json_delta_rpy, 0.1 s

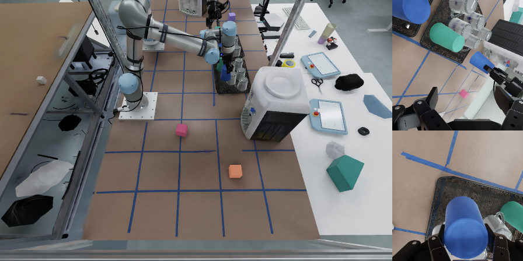R 627 -196 181, 10 13 -99, -30 95 9, 61. L 554 127 269, 12 -78 -61, 55 -46 70, 87. Camera 432 -1123 1004, -2 48 -88, 100 0 -2

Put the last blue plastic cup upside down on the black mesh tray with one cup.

{"right": {"position": {"x": 0.7, "y": -1.2, "z": -5.4}, "rotation": {"roll": -0.7, "pitch": 0.5, "yaw": 0.0}, "grip": 0.24}, "left": {"position": {"x": -0.3, "y": 0.5, "z": -0.1}, "grip": 1.00}}
